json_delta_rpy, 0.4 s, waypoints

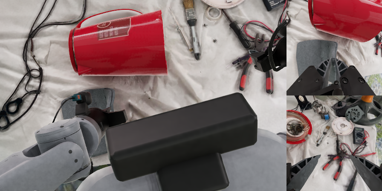R 253 -318 158, 54 10 -84, 24 -97 3, 78. L 200 81 105, 34 -30 -89, -9 -95 29, 9. Camera 48 36 985, 19 -5 -98, -27 -96 0

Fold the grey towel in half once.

{"left": {"position": {"x": -1.3, "y": 26.5, "z": 5.9}, "rotation": {"roll": -1.5, "pitch": -0.6, "yaw": 2.8}, "grip": 0.00}}
